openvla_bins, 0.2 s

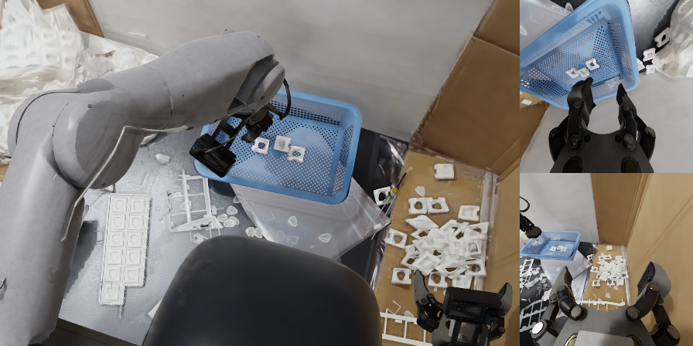R 294 150 1108, 14 -84 53, 99 15 -3, 121. L -28 -93 1293, -2 21 98, -80 -59 11, 39. Camera 1323, 0 -30 -95

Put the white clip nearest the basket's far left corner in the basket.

128 128 128 128 128 128 255 110 119 124 130 132 180 84
